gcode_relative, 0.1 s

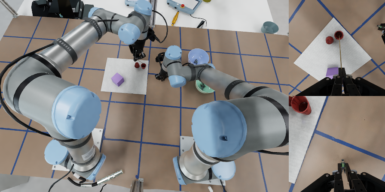R 497 -113 40, 5 3 -100, 41 -91 -1, 13. L 546 76 180, -14 14 -98, -70 -72 0, 2. Camera 60 -9 883, 33 2 -94, 8 -100 1

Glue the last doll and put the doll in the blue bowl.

T1 G91 G1 X0.9 Y5.2 Z0.3 A1.7 B-2.5 C2.5 S0.2
T2 G91 G1 X0.0 Y0.0 Z0.0 A0.0 B0.0 C0.0 S0.0
